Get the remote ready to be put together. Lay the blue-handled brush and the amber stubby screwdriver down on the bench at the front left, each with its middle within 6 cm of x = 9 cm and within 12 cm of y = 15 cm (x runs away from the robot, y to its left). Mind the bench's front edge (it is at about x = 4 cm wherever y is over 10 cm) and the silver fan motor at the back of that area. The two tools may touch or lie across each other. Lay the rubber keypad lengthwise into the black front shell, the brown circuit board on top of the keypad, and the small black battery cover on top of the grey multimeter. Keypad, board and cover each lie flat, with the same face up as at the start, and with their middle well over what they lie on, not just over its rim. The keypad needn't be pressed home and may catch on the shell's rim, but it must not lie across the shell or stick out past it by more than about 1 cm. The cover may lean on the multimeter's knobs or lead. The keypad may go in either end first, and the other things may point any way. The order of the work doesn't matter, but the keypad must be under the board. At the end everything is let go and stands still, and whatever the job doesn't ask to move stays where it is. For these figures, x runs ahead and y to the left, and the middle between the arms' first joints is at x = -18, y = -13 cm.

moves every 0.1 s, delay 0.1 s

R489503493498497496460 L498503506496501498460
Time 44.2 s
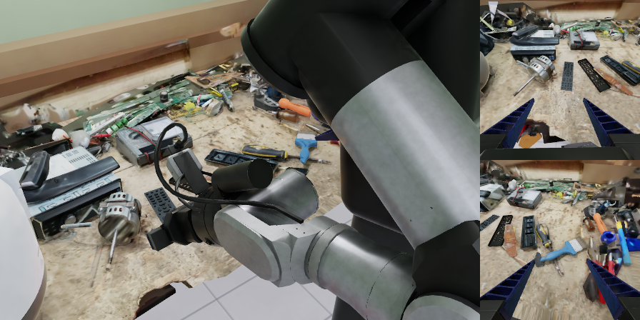C535 R549634473434559547557500582104e645569404 L472633396450557565579498561104e547571304

R478506487497495493460 L496507512493502495460
R469503486497494493461 L493504517494502496467
R470505485496494493480 L493505517493502496485
R470503485497493493492e478529522 L493506518493502496494e465525512
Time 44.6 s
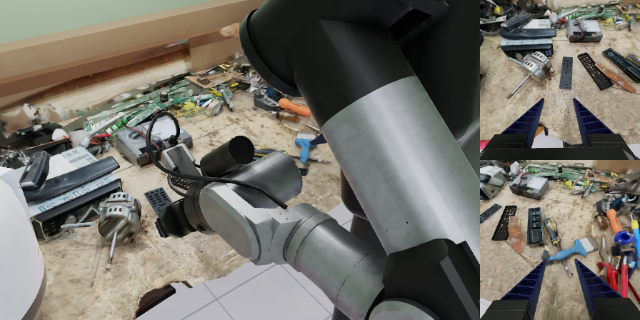C535 R540638467439569538551498586051e637579408 L471637401457569559581499559058e540580310

R471505485497493493500e477528528 L492505518494502496500e459522510
R470505485497493493500 L495507517493504496500
R471506484496494492500 L495507517493503496500
R471505484496493492500e465523532 L495507517492503495500
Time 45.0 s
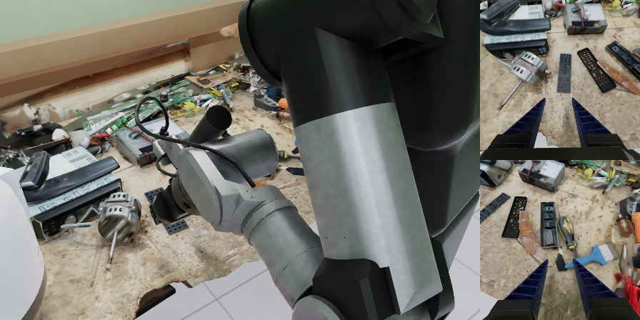C535 R530640461444577529543497590051e626588416 L469640407463576553582500557057e528588316

R471506485496493492500e466520538 L495507517492503495500e458515524
R472506486497493492500 L493506516493502495500e457511522
R472506484497493492500 L495506514492503495500
R483504491498496496500e478506526 L497503509495502498500
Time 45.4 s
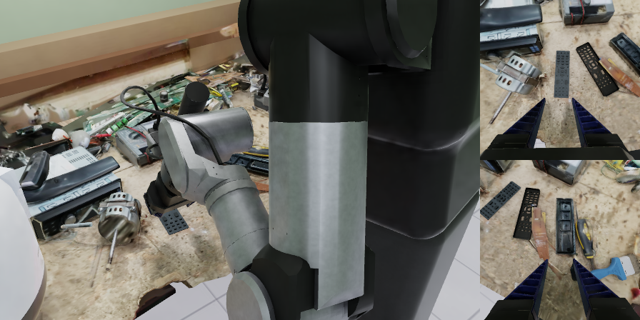C535 R517643454453586518533498594051e609596427 L467643413472586544585500553057e512594326

R485503493498497496500e482503530 L497502508496501498500
R485505492499495494500 L499505507495501496500e477501515
R482503490498495495500 L497503509496501497500e476500514
R491503495499497497500e486499521 L497502503496501499500
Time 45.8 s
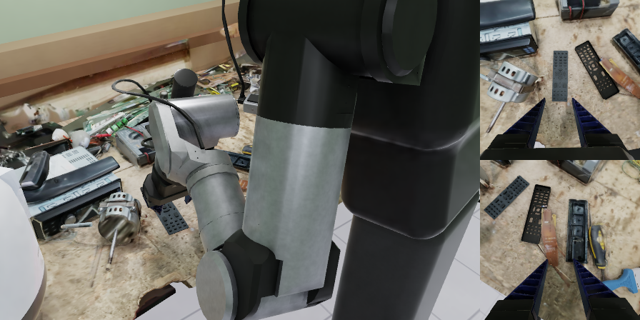C535 R511645450458590513528499596051e600598436 L466645416476589539586500552057e505596333

R492502497500499498500e490498526 L499502504497501499500
R492503497500498497500 L499503505497501498500
R491502495499497497500 L499503505498501498500
R494502496499498498500e489496518 L499502504498501499500e488498504
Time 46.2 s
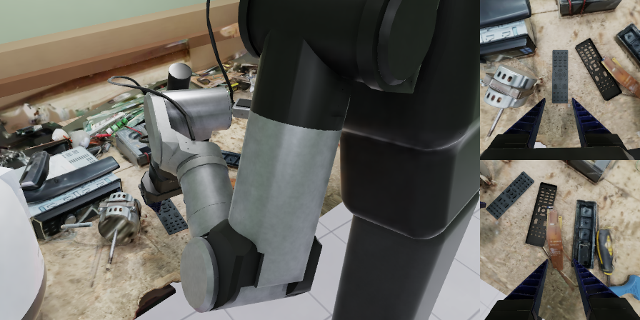C535 R508646448461591511526499597051e594597442 L465645418479591536586500551057e500595336

R495501498499499498500e491495524 L499501503e487497503
R495501500 L499501503498501499500
R495501499500498498500 L499502502
R496502497e491495516 L499501503499500499500
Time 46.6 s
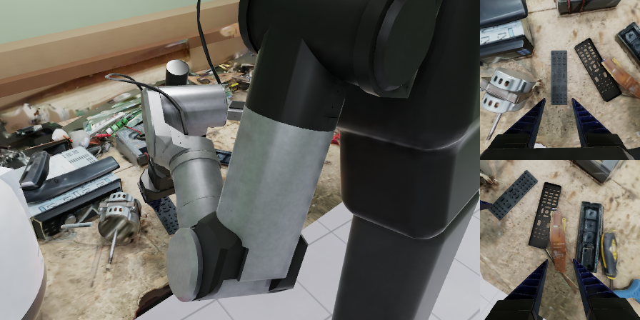C535 R506646447462592510525500597051e590596447 L465646419480592534587500550057e497595338

R495501498e492494520 L499501502
R498501501
Le494498501
Le494498501
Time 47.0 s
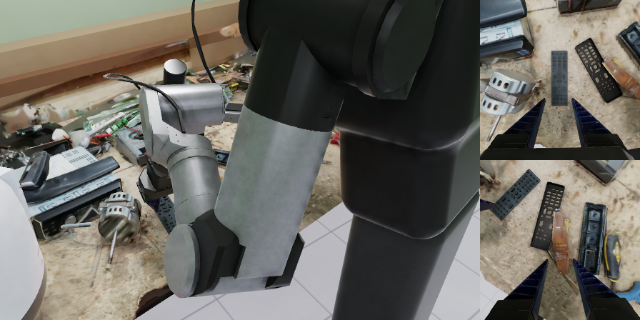C535 R505646446463592509524500597051e588595452 L465646419481592533587500550057e496595339

hold
hold
hold
R501509499 L501509502
R501516499500502499500 L501516503
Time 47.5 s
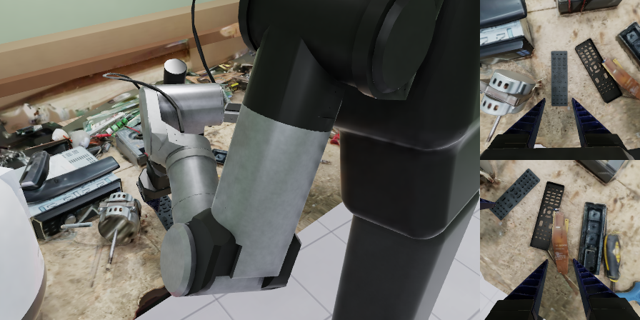C535 R505647446462592509523500597051e589595452 L464647420480592533587500550057e495595339

R504517499500503499500 L502518501499500499500
R502509498e501497510 L502511499
R502508499e500495514 L501508498
R500508502 L501509499
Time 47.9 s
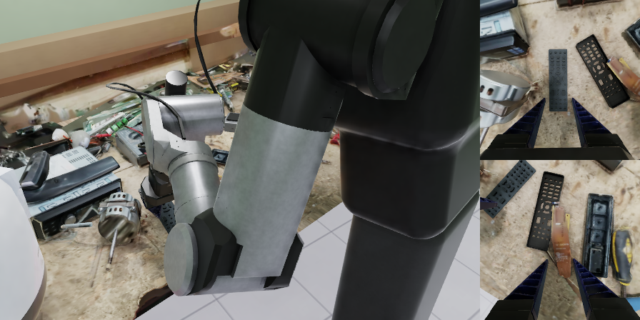C535 R505652446463592510526500596051e590594453 L464652421481592533587500550057e496595339

R501508499 L502510498
R501507500 L502508499
R501507500 L501507499
R501507500e499497507 L501507499
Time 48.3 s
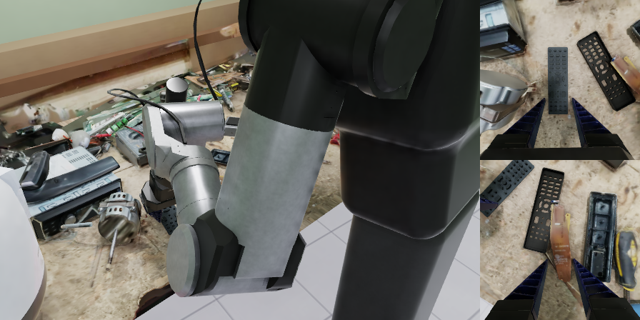C535 R505655446463592510526500597051e590594455 L464655421481592533587500550057e497595339

R502506499e499497508 L501507498
R500505501 L501507498
R500503500 L501505498
L502502499
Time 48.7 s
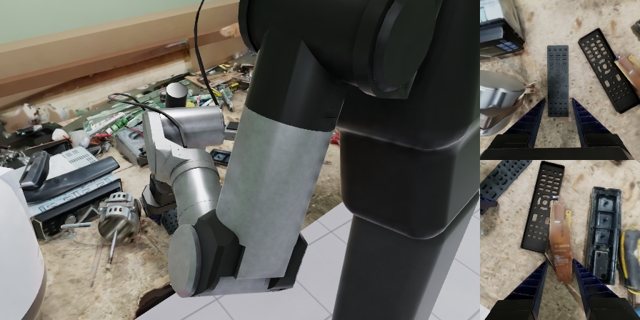C535 R506657446463592510526500597051e590593456 L464657421481592533587500550057e497595339

L502502498
L502502498
L502502498
L502502498
L502502498
L502502498
L502502498
L502502498
L502502498
L501502498
L502502498
L502503498
L501504498
L501504498
L502504497
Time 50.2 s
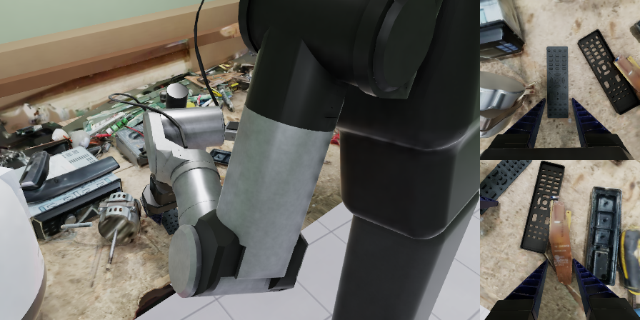C535 R506657446463592510526500597051e590593456 L464657421481592534587500550057e497595339

L502504497
L502504497
L502504497
L502504497
L502504497
L502504497
L502504497
L502504497
L502504497
L502504497
L502504497
R500500500500500499460 L501502498499500499460
R500500500500500499460 L500501500499500499460
R500500500500500500464 L499500499498500500460
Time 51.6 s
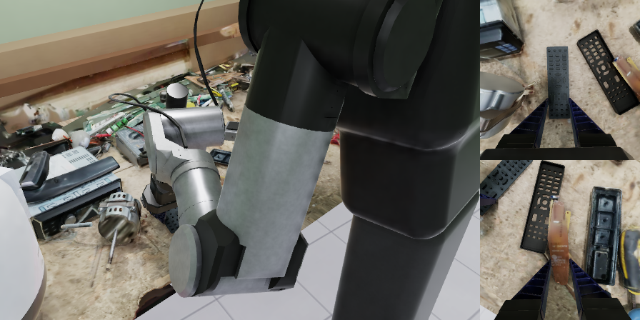C535 R506657446464593510526500597036e590593456 L464657422481592534587500550042e497595339

R500500500500500500466 L499499500499500500460
R500500500500500500466 L499500500500500500460
R500500500500500500466 L499500500500500500460
hold
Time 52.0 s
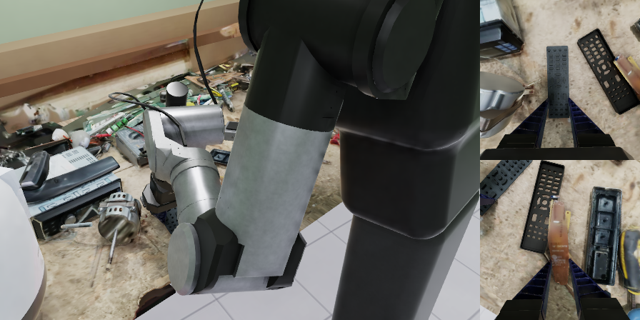C535 R506657446464593510526500597035e589593456 L464657421481593533587500550041e497595340

R500488500 L504489504500494500490
R500476500 L508478507500489500490
R498469503 L514477516501487500490
R501470506 L515483518501486500490
R509479513500503502490 L520490521501488500490e499501520
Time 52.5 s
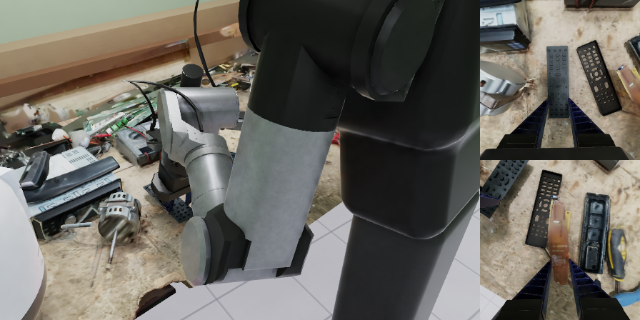C535 R508649447465593510526499597035e589592458 L468651424476593528577501564041e500597346

R513487518500504502490e515493516 L521495521501490501490e495499519
R518495519499504500490e519492517 L520498520500490501490
R516495520500503501490 L522499520500488500490
R508496511 L513499513500494500490e495498514
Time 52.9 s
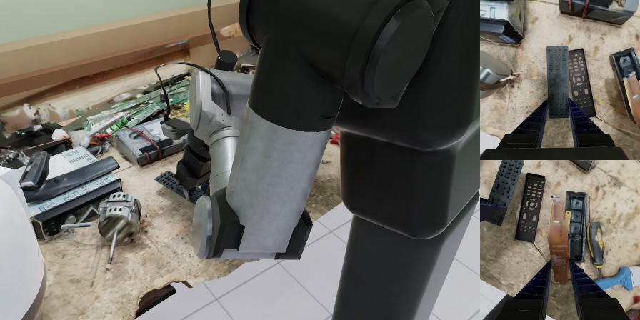C535 R514646455466593512531499595035e595590464 L477649432471593524564500577041e502598355

R507497508499502501490 L512500511500495500490e489496511
R509497510499502502490 L509501511500492501490
R510498512500502501490 L514501514501493500490
R505497505e507494509 L506500507500496501490e491496509
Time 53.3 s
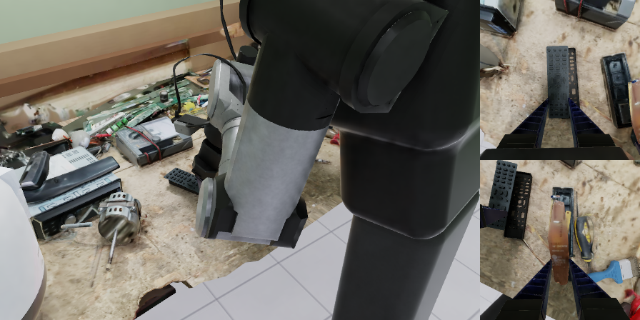C535 R520645460466593513534499594035e601588466 L483650438469593520554500584041e502597362

R500497501e502494509 L504503505e483495505
R496497499 L501505504500499501490
R496497498 L504506504
R497497498 L503504504e489496504
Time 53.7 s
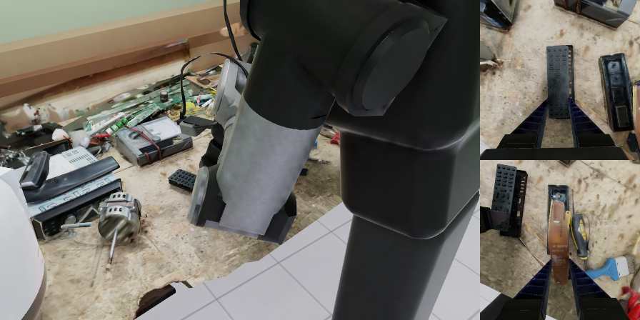C535 R521645461466593513535499594035e602587468 L485652439468593520552500585041e499596364

R497498498 L502504504e485495504
R498498499 L499502504
R498499499e499496507 L502503504
Re499495507 L502503504
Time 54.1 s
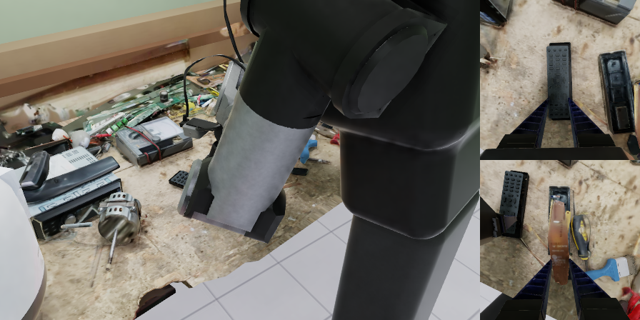C535 R520645460465593513535500594035e602587468 L486654440468593519552500585041e496595365

L501501503e486494505
L500500502e486494504
L497498502
L499499502
